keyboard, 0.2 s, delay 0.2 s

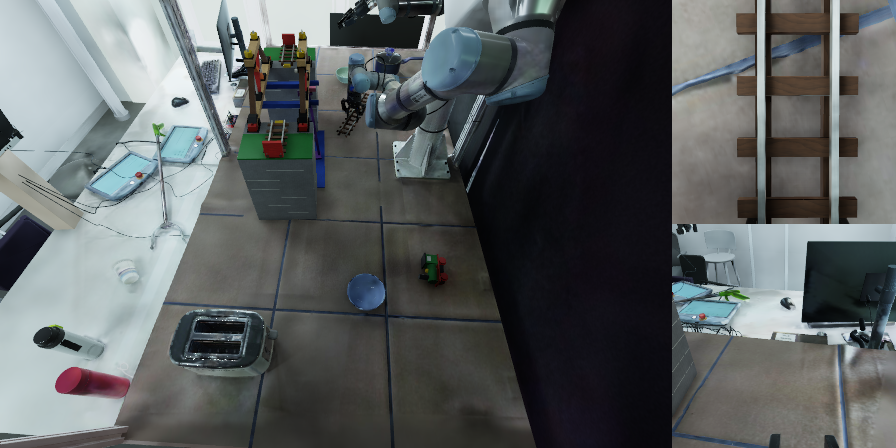R 30 687 1819, -82 57 -6, -8 -1 100, 32. L 103 974 1386, 0 100 0, 92 0 -39, 54. Camera 1019, 1 82 57, 100 -1 0

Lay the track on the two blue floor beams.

L> r9 x40
